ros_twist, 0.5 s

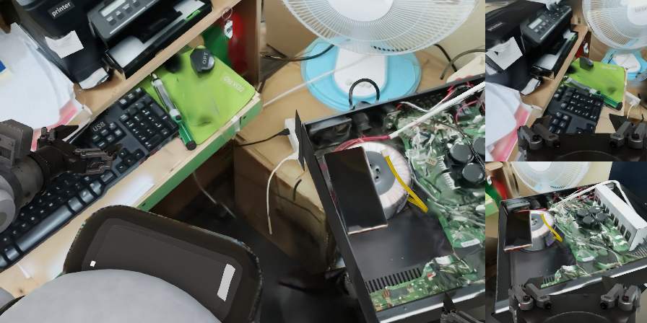R 320 -320 149, 71 17 -68, 27 -96 4, 90. L 407 335 133, 77 -13 -63, -13 -99 5, 90. Camera -9 -58 1042, 44 14 -89, 30 -95 0

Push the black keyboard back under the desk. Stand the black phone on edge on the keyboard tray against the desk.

right_twist: {linear: {x: 0.094, y: 0.111, z: 0.019}, angular: {x: -0.16, y: 0.37, z: 0.11}}
right_gripper: {position: 0.090}
left_twist: {linear: {x: -0.028, y: -0.004, z: -0.028}, angular: {x: -0.12, y: 0.20, z: 0.41}}
left_gripper: {position: 0.090}
